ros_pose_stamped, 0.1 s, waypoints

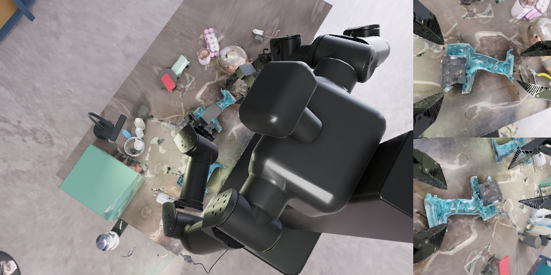R 263 -220 84, 28 55 -79, 89 -46 0, 65. L 293 -47 96, 7 -39 -92, -97 19 -15, 86. Camera 81 267 1487, 12 -19 -97, -84 -54 0
right_pose: {position: {x: 0.2629, y: -0.2203, z: 0.0839}, orientation: {x: -0.808, y: -0.490, z: -0.279, w: 0.171}}
right_gripper: {position: 0.0651}
left_pose: {position: {x: 0.2928, y: -0.0468, z: 0.0964}, orientation: {x: 0.613, y: -0.764, z: 0.177, w: 0.099}}
left_gripper: {position: 0.0856}

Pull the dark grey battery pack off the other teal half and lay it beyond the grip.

right_pose: {position: {x: 0.2627, y: -0.2206, z: 0.0841}, orientation: {x: -0.808, y: -0.489, z: -0.281, w: 0.171}}
right_gripper: {position: 0.0645}
left_pose: {position: {x: 0.2918, y: -0.0563, z: 0.0906}, orientation: {x: 0.594, y: -0.781, z: 0.165, w: 0.100}}
left_gripper: {position: 0.0859}
